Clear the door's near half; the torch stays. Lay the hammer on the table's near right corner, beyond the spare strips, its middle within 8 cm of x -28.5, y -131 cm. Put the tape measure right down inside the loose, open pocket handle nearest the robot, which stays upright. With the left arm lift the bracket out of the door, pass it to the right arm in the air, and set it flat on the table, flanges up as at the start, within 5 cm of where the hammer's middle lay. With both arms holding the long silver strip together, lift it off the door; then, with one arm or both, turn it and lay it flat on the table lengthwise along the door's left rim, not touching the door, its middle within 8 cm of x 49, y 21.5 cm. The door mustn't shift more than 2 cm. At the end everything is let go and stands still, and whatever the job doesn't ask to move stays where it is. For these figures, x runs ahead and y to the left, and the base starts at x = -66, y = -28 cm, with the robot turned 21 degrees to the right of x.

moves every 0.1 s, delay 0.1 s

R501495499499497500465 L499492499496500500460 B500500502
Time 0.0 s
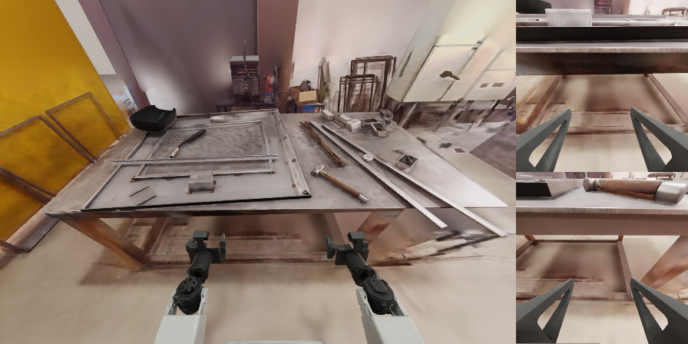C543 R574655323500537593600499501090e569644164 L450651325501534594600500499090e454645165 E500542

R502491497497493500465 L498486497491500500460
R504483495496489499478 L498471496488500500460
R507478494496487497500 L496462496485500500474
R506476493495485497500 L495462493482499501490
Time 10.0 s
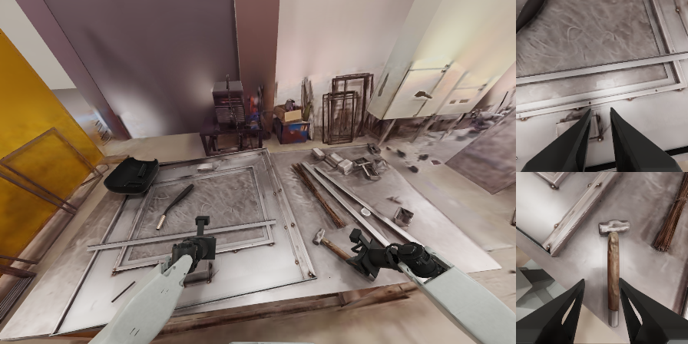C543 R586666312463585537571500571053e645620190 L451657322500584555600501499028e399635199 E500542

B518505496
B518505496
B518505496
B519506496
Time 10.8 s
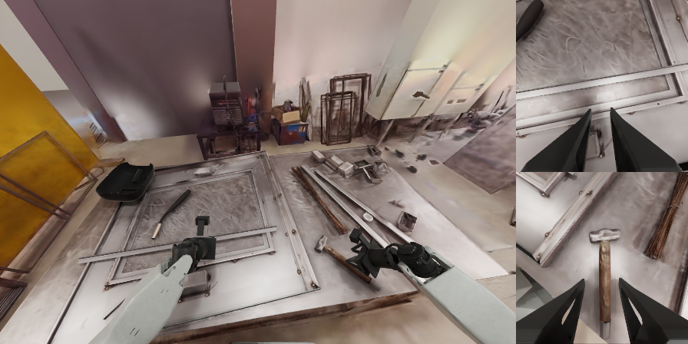C542 R585668313463585537570500571053e644622191 L449659321500584555600501500028e399636198 E500542

hold
hold
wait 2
R497506505
R493514510
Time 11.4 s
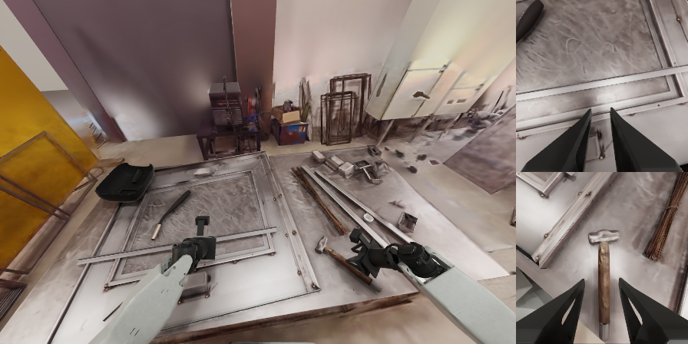C543 R587669315463585536570500571053e646624195 L452660324500584555600501499028e401637201 E500542

R489521516
R489521520
R491516519e494508519
R493513515e497504516
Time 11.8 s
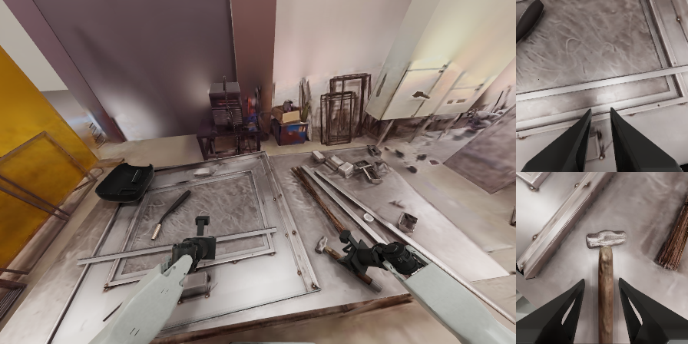C543 R583679319462586535570501572053e643628199 L452660324500584555600501499028e401637201 E500542

R494511511
R496509510
R496508509
R495506507
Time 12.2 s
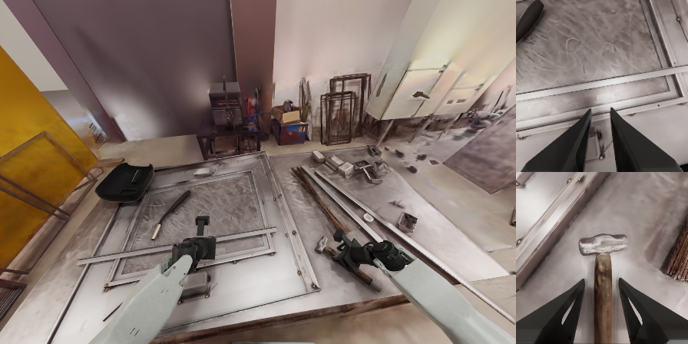C543 R581684323463586536570501572053e642630203 L452660324500584555600501499028e401637201 E500542

R496503504
R498502504
R498503505e502497507
R497504505e502497508
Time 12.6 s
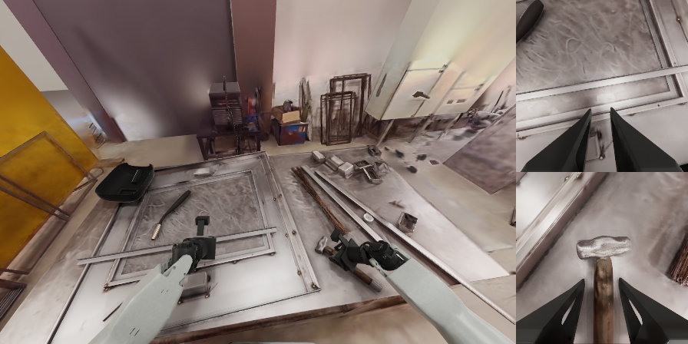C543 R579687324462585536570501571053e640631204 L452660324500584555600501499028e401637201 E500542

R497503504
R501501505
R501499504
R500498502
